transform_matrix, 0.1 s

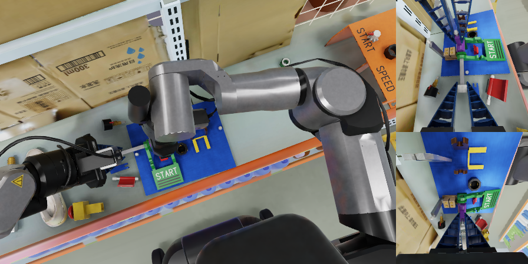R 359 72 81, 1 22 -97, -100 3 -1, 10. L 361 171 46, 12 -65 -76, -98 3 -17, 20. Camera 205 11 846, 18 -6 -98, -33 -94 0
right matrix: -0.029 -0.999 0.015 0.359 -0.974 0.032 0.225 0.072 -0.225 -0.008 -0.974 0.081; gripper: 0.010
left matrix: -0.133 -0.984 0.115 0.361 -0.763 0.027 -0.645 0.171 0.632 -0.173 -0.755 0.046; gripper: 0.020

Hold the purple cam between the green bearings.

right matrix: -0.029 -0.999 0.022 0.359 -0.972 0.033 0.232 0.071 -0.233 -0.015 -0.972 0.078; gripper: 0.000
left matrix: -0.132 -0.985 0.115 0.361 -0.764 0.027 -0.644 0.171 0.631 -0.173 -0.756 0.046; gripper: 0.000
